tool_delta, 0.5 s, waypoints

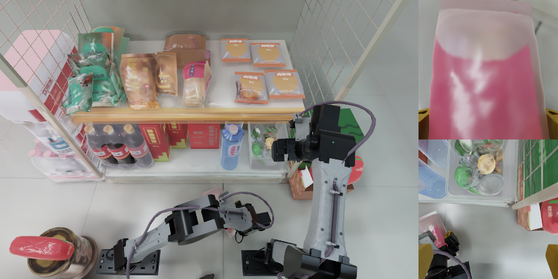R 256 625 370, -1 88 47, 100 0 2, 93. L 55 996 300, -33 76 56, 87 2 49, 78. Camera 1048, -1 83 55, 100 1 0

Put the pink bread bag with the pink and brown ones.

R500500500500500500501 L636478383489519505498
